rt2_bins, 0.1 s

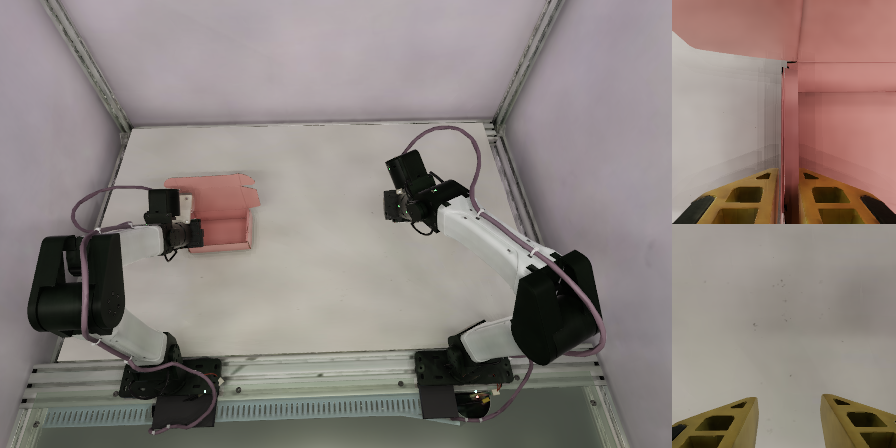R 330 -196 154, 57 1 -82, 2 -100 0, 30. L 347 318 32, 55 4 -83, 4 -100 -2, 6. Camera -179 -23 900, 53 -3 -85, -4 -100 1

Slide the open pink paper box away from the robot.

0 128 128 128 128 128 128 173 128 128 128 128 128 128 255
